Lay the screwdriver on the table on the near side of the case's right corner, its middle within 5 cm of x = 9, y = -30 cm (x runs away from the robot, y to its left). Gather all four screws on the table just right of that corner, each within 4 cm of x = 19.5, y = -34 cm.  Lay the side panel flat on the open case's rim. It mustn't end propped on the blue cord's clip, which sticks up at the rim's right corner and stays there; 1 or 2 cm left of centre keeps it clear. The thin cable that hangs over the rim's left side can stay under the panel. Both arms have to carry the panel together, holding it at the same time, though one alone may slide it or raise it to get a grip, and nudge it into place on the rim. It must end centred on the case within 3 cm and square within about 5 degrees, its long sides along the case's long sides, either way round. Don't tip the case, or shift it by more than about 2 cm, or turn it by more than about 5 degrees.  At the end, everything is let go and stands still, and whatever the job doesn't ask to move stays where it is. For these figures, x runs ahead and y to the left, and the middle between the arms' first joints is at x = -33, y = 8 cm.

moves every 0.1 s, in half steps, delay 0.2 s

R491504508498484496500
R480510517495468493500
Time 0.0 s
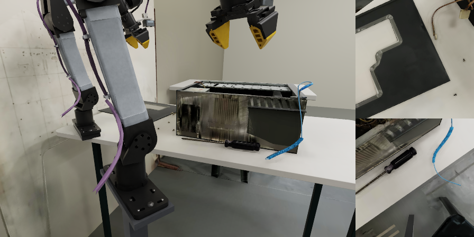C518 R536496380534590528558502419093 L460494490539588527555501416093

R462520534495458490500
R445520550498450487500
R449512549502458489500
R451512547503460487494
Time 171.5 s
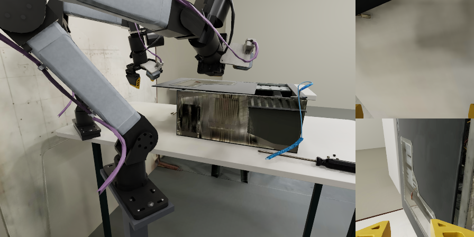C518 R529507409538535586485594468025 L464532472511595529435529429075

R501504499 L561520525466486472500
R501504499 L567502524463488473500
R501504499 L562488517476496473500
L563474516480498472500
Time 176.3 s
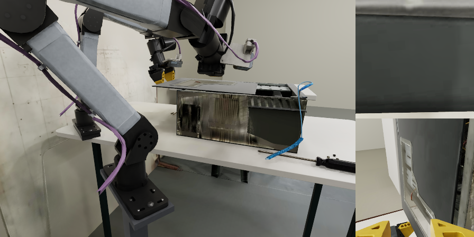C518 R530507409538535585485594468025 L488533482532593482462496408088

L541500493507498495500
L538500496507498495500
L537500501508498494500
L538500499508498494500
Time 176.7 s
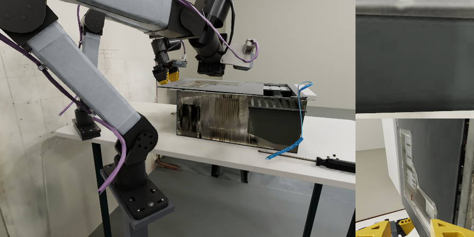C518 R530507409538535585485594468025 L492534478531593482462495408088

L534500501510498495500
L533498502510498495500
L534498504510500495500
L534498504508500494500
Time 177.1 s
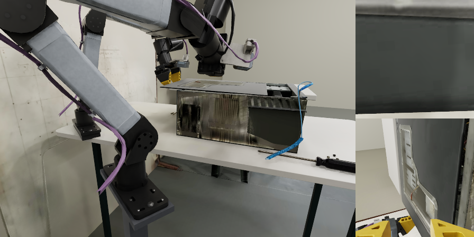C518 R529507409538535585485594468025 L494534476531593481462494408088

L536498502508500494500
L531500501508500494500
L529500504508500494500
L524500506508500494500
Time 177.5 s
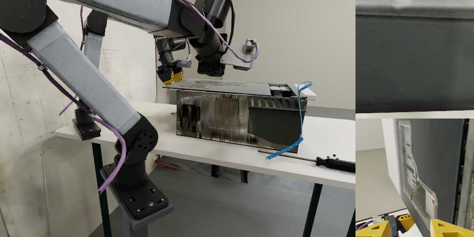C518 R530507409538535585485594468025 L497534475531593481462494408088

L522500509509500492500
L522500509509500492500
L522500509509500492500
L522500509509500492500
L520500510510500495500
L520500510510500495500
L519500509508500494500
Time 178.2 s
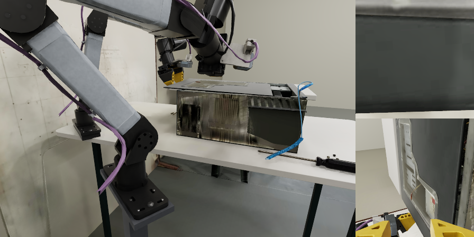C518 R530507409538535585485594468025 L497534475531593482463494407088

L518500510508500494500
L518500510508500494500
L516500509507500495500
L516500509507500495500
